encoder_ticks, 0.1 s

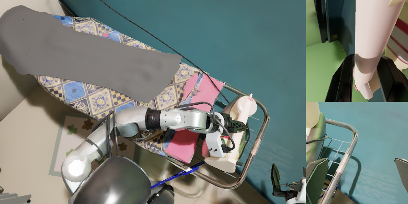R joints -41 -72 -4 33 38 29 64, 364 -328 136, 77 44 -46, 48 -87 -2, 81. L joints -90 12 -49 28 34 -2 -48, 381 -148 140, 49 -69 -53, -19 51 -84, 26. Camera 127 -18 892, 21 16 -97, 60 -80 0
1584,1227,1998,2429,2484,2375,2771,81,1020,2179,1485,2371,2438,2024,1502,26

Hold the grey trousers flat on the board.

1584,1227,1998,2429,2484,2375,2771,82,996,2171,1496,2377,2448,1999,1555,0
